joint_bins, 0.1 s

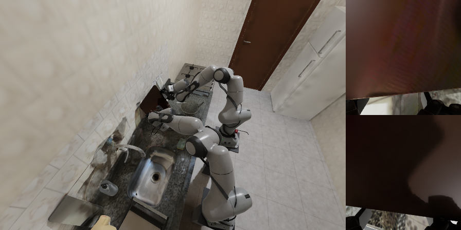R joints -59 35 41 -123 -13 190 -112, 702 -498 160, 71 5 -70, 70 3 71, 83. L joints -54 45 24 -90 45 167 8, 699 -160 153, 72 -7 -70, -70 0 -72, 80. Camera 232 484 1150, 21 -60 -77, -94 -34 1

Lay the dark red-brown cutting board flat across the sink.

130 125 126 128 130 124 129 239 132 125 123 124 125 127 133 231
